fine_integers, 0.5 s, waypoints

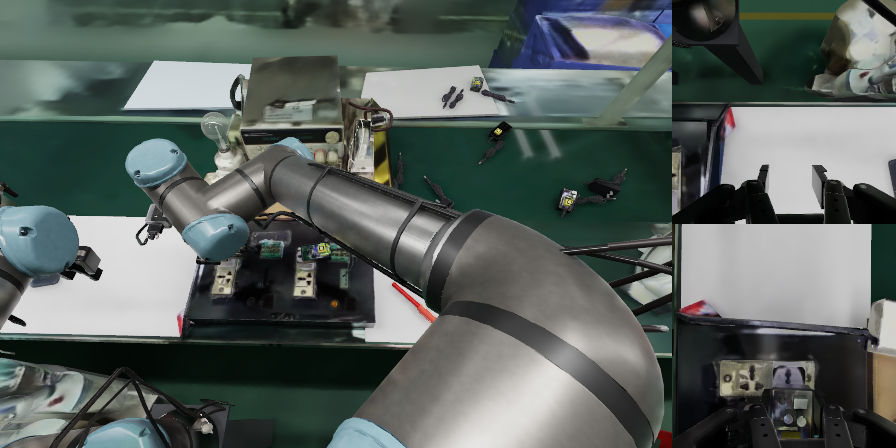R 387 262 129, 7 1 -100, 100 -1 7, 42. L 290 488 207, 0 1 -100, 1 100 1, 46. Camera 73 -3 755, 53 1 -85, 2 -100 0
38735,26183,12860,22005,21852,873,4197,29038,48847,20719,-96,-31415,-91,4552

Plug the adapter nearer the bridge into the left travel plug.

38812,26294,12607,22007,21835,928,129,29035,48843,20716,-103,-31422,-101,4461
